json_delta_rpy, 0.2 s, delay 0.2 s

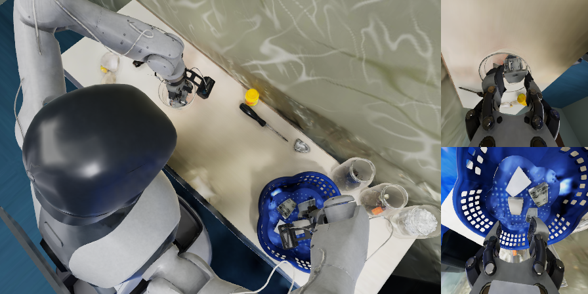R 359 -377 108, -8 5 -100, 50 87 0, 57. L 362 230 97, 2 -6 -100, -90 -44 1, 38. Camera 125 -229 1137, 19 21 -96, 73 -68 0

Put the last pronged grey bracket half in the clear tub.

{"right": {"grip": 0.48}, "left": {"position": {"x": 2.7, "y": 3.9, "z": -0.2}, "grip": 0.00}}
